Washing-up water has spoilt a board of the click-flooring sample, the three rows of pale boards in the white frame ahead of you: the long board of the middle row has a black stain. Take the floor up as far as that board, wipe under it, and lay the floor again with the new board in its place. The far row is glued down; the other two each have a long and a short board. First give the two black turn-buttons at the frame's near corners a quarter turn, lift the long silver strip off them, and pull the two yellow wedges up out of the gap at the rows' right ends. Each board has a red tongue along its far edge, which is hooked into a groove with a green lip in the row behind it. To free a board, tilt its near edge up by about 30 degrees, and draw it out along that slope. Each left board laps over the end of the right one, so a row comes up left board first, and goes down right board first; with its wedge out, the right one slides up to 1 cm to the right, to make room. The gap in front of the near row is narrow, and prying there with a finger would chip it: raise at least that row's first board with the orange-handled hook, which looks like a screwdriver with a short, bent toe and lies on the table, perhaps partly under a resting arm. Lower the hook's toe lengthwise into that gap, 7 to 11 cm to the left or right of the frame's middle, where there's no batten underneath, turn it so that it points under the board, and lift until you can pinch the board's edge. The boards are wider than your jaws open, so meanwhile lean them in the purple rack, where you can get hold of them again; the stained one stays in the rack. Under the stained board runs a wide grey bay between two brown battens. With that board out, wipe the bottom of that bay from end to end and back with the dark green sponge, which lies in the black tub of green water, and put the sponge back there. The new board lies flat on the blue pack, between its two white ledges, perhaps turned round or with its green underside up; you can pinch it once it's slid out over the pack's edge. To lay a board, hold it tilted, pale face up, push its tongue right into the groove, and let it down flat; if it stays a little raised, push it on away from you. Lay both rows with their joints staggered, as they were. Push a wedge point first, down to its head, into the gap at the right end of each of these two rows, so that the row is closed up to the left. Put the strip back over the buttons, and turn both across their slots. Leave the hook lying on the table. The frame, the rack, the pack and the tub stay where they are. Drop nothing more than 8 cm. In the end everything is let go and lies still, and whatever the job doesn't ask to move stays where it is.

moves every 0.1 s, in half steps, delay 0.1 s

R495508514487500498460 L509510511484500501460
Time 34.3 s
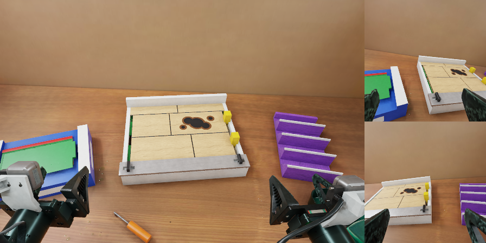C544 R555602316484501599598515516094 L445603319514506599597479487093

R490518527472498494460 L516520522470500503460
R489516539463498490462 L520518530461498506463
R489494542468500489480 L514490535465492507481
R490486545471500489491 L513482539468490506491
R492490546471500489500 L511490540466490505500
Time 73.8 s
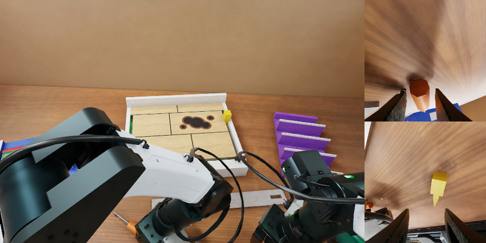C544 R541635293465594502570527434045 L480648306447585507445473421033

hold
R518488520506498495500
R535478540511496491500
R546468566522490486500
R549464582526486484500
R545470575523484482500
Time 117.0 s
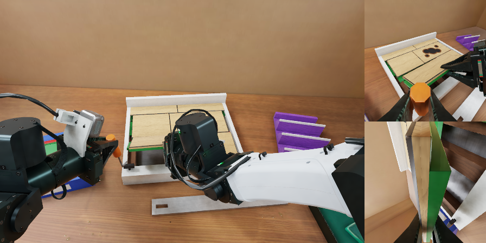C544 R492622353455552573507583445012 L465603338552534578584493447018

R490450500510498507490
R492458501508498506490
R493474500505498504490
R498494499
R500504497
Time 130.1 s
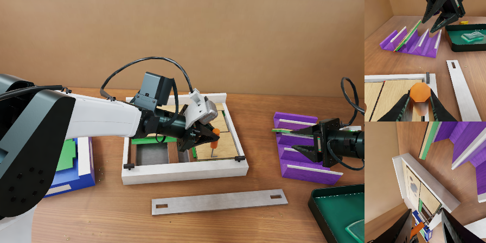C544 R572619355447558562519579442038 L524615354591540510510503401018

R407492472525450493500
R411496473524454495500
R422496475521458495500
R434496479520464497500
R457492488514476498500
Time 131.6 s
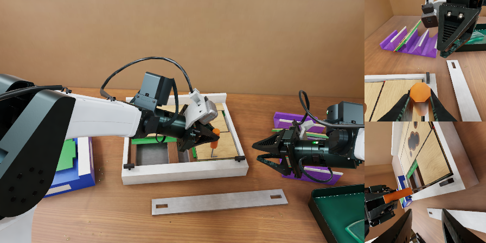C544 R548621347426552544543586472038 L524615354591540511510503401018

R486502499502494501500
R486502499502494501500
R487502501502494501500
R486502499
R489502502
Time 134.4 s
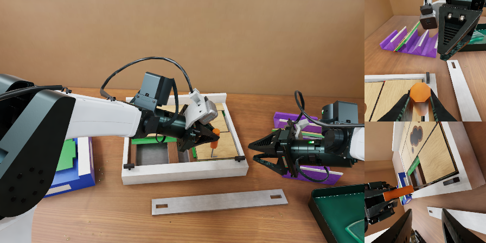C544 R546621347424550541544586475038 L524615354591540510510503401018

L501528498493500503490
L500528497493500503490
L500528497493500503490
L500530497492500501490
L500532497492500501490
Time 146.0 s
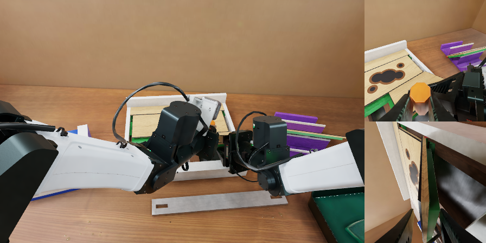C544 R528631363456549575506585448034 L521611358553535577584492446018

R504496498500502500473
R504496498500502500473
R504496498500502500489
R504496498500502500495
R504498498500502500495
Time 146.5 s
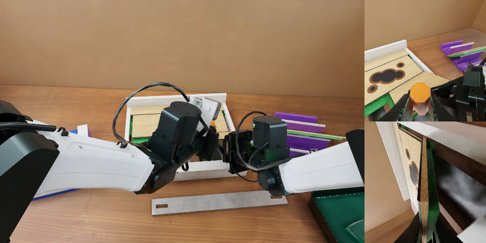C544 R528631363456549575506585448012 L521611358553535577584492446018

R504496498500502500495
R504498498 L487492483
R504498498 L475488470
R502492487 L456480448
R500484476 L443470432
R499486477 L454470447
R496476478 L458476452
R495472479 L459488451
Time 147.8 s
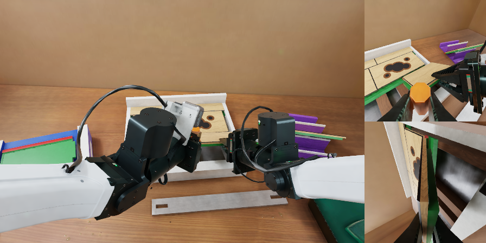C544 R529624358458551575504584446012 L510604346553535577584492446018

R491464496 L482502477
R491466499506496499490 L484506481
R492462501506496499490 L487506483
R490458503507496500490 L489508485
R490452507509496501490 L489508485
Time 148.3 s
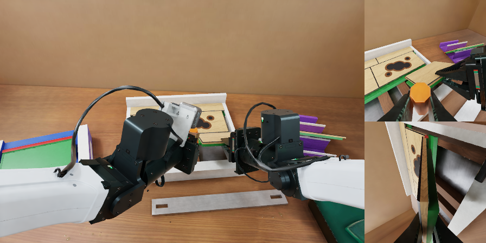C544 R530622356459553574505582444012 L509603345553534577584492446018

R490454507509496501490 L488508486
R490462507509496501490 L491504489
R490468507509496501490 L495502494
R490474507507496500490 L498502496
R490474507507496500490
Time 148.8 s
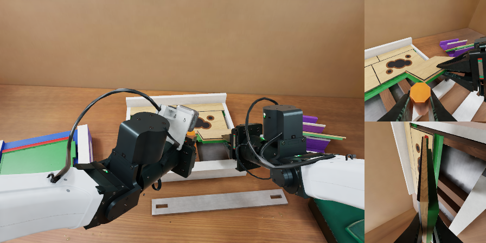C544 R530619356458552574505583444012 L507604343553535577584492446018

R490474507507496500490
R491476506507498500490
R493486503
R497494500
hold
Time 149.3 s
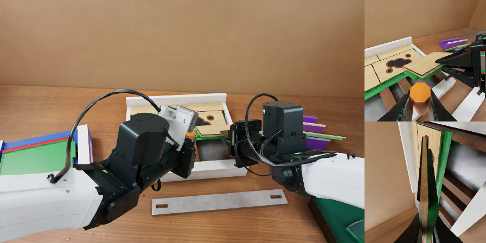C544 R528616357457550575505584447012 L507604343553535577584492446018

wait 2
R517480500 L483502490488498503490
R533462499498504499490 L466508478476496510490
R552446496497506500490 L459500475469494509490
R567436499499506502490 L459484482471494506490
R547456500 L480466500484496498490
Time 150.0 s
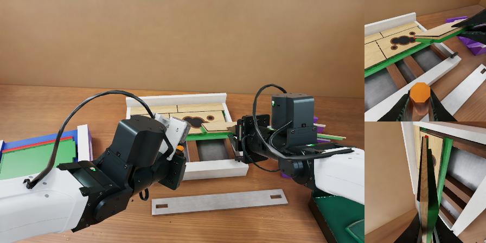C544 R534610356461553575504583444012 L500612336545555570586493450018

R547466497499502502490 L486462502486498495490
R554474490493502503490 L484474495480498498490
R559476491493502503490 L483480493481498499490
R564470494498502503490 L485478494480498498490
R567474492496502502490 L480480490476498500490
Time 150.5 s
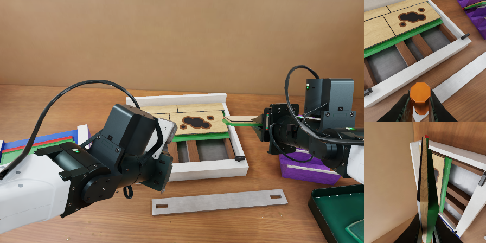C544 R546603355465555576501581442012 L492614332538570560589491455018

R556484491 L485478497481498499490
R557488492498502503490 L485480497481498499490
R564494490495502504490 L478488489476498502490
R554498490495500504490 L484488495480498500490
R557502492496500502490 L485492497480498500490
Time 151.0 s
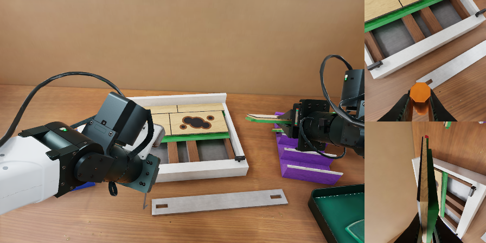C544 R559600354470558576497579439012 L484616327530583547591490460018

R560514492495500504490 L480500493473498503490
R555520493492500504490 L484504495476498502490
R555534493491500506490 L485506497478500504490
R559546493489500505490 L483506493475500504490
R557548492488502506490 L484506495476500505490
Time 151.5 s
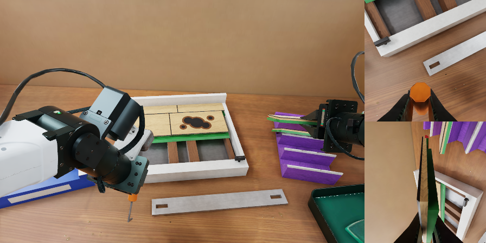C544 R573600352474559576495578438012 L477618322522592531593489466018

R557554492488502506490 L482510494475500504490
R559556493491502506490 L475512490471500506490
R551554495493500507490 L479510495475500504490
R546560494493500507490 L477514494474500506490
R544566495493498507490 L471520489468500506490
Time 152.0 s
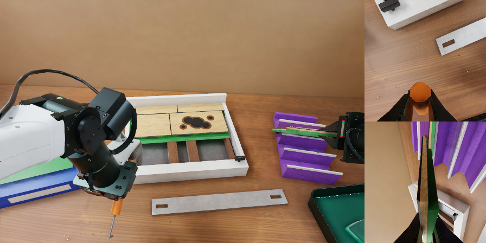C544 R586608350478563574491574434012 L469622317513598512595491471018

R539568494493500507490 L463528483463498510490
R530568492493500507490 L460530481460498511490
R513552489494498508490 L460530481460498511490
R499546487493496510490 L456532483462496512490
R493542485493496513490 L456536483461496513490
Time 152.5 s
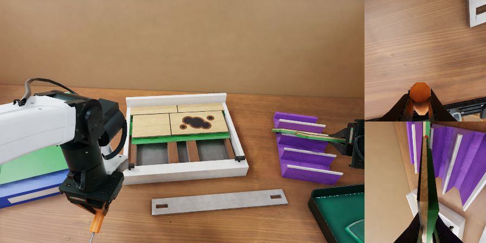C544 R594613351481564575491575434012 L459629309502599484597494477018

R492542487493496513490 L451538482461496513490
R492542487492498511490 L453542483462498515490
R492544487491498513490 L452544485465498514490
R494536488492498511490 L465550490475500511490
R496520492495498506490 L475554494483500507490
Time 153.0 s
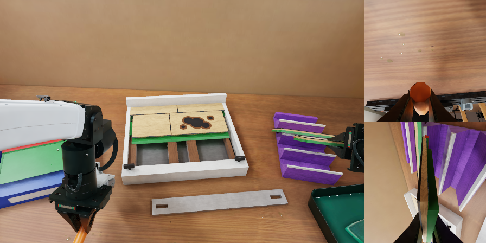C544 R594616350478565573490573432012 L450637304494591459598498483018

R496508495 L485552497488502503490
R497504498 L490550490488502503490
R500504497 L493544490489502502490
R500502497 L494538491492500501490
L494526491492500501490
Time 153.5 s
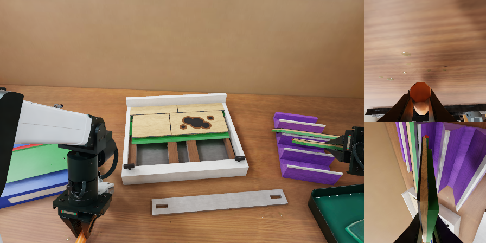C544 R593618350477565572489572432012 L448646304492590456598500482018

L494518491492500501490
L494512491492500501490
L494512491493500500490
L494512491493500500530
L494512491493500500530
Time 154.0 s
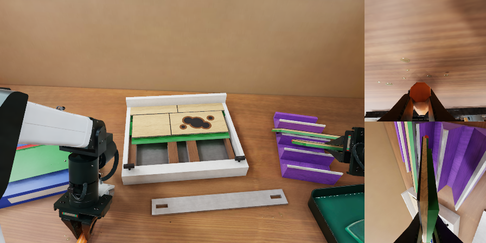C544 R593618349476565572489572431012 L448647304492589456598500482022

L497510493493500500519
L498506496
hold
hold
L502482501511500498500
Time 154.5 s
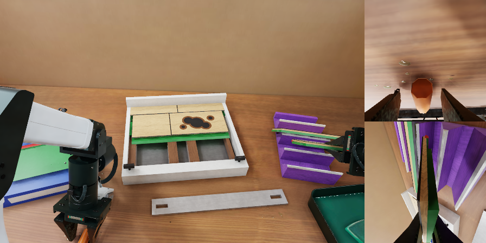C544 R593618349476565572489572431012 L447649303492588453598500482046

L502468501520500497500
L502460504524500495500
L503458512526500494500
L503464510522500496500
L502470504520500497500
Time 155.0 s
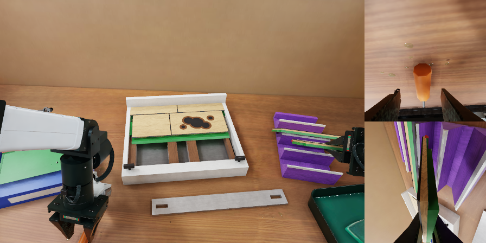C544 R593618349476565572489572431012 L447644303493592461598500482046

L502472504517500497500
L502474504517500497500
L502474504517500497500
L502474504517500497500
L504478505514500498500
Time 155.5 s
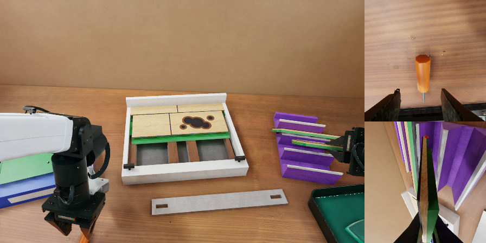C544 R593618349476565572489572431012 L447640303495595469598500482046

L502484504508500499500
L502490501
L502490501
L502490501
L502490501
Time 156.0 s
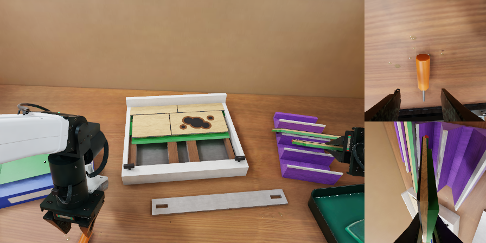C544 R593618349476565572489572431012 L447639304495596472598500482046

L502492501
L502496501
hold
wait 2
R499518514
R500536530497500500490
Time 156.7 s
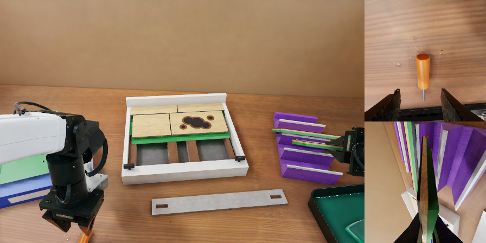C544 R593618349477565572489572431012 L447638304496596474598500482046

R502552538493500503490
R501554540492500504490
R501534543
R500528537
R500528530
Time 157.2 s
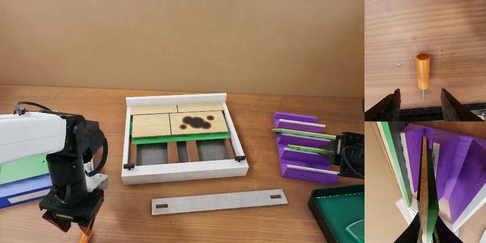C544 R595628355476567570488569429012 L447638304496596474598500482046

R498530526
R496520519
R493512513
R494508508
R494508508
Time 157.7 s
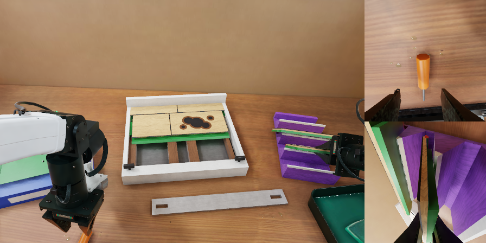C544 R596631357476566571488570430012 L447638304496596474598500482046

R494508508497500500519
R494506508497500500519
R496504505497500500515
R502496504
R503492502
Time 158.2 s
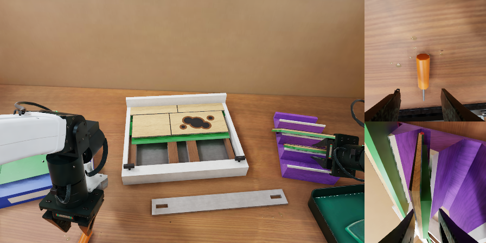C544 R594634358476568569488569428029 L447638304496596474598500482046

R503494502
R501484488
R501474478502502501500
R501458468
R499442464507502497500
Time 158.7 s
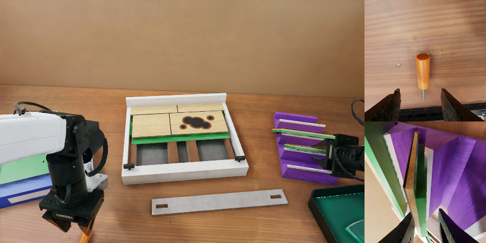C544 R594633357475569568487567427030 L447638304496596474598500482046

R496442455507500497500
R495452452
R495470462
R493484475
R493494483
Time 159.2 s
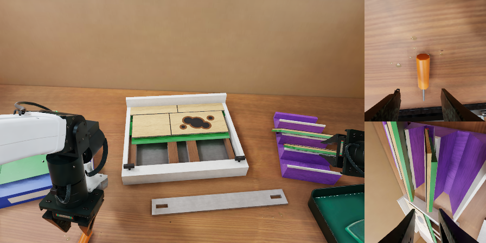C544 R594624352477568569487568428030 L447638304496596474598500482046

R493496483
R495494484
R495494484
R495494489
R495496494
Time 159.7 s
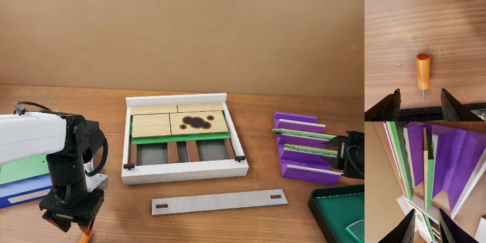C544 R594623351477568570487569429030 L447638304496596474598500482046

R498498496
hold
hold
hold
hold
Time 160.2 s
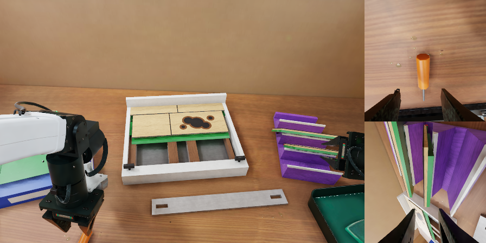C544 R593623350476567570488569429030 L447638304496596474598500482046

R474494506500498500514 L482488514503488502500
R446486510500496500514 L466476530505478504500
R425482515500496500507 L456468547509472504500
R416482520 L454466563514470505500
R420486521497502500500 L455472559511470505500
